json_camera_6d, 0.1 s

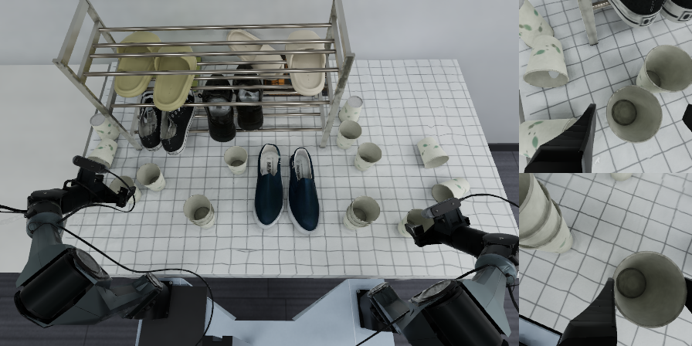R 437 135 774, -17 -8 98, 93 -35 13, 72. L -409 34 817, 20 -17 96, 94 32 -14, 98. Camera 869, -2 -41 -91
{"right": {"position": [0.437, 0.135, 0.774], "rotation": [-0.329, -0.934, -0.136, 0.929, -0.346, 0.129], "gripper": 0.072}, "left": {"position": [-0.409, 0.034, 0.817], "rotation": [0.280, -0.933, -0.227, 0.938, 0.316, -0.141], "gripper": 0.098}}

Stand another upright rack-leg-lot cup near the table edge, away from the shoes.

{"right": {"position": [0.433, 0.136, 0.770], "rotation": [-0.336, -0.931, -0.140, 0.924, -0.355, 0.144], "gripper": 0.071}, "left": {"position": [-0.410, 0.033, 0.819], "rotation": [0.269, -0.935, -0.232, 0.939, 0.308, -0.155], "gripper": 0.099}}
